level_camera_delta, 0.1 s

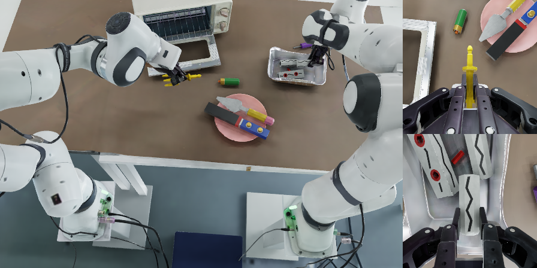R 450 1062 751, -7 100 -1, 15 2 99, 26. L -45 940 600, 43 90 12, 27 0 -96, 12. Camera 1111, 2 92 38, 100 -2 0

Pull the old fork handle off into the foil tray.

R499509500503500501478 L500500500500500500488
